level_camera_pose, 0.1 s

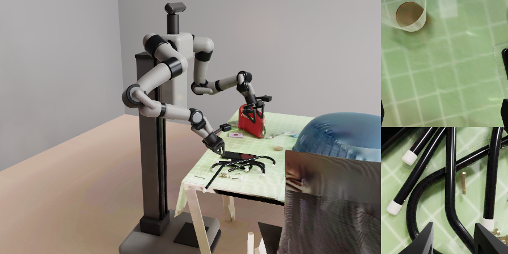R 145 725 1628, 51 82 25, 45 0 -89, 30. L 357 645 1892, 34 91 -23, -56 0 -83, 89. Base. Camera 813, 0 34 94, 100 0 0
R536681657551582525545500411030 L589661723534591477444500417089 B500500500

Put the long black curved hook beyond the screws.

R537681658551582527545501411031
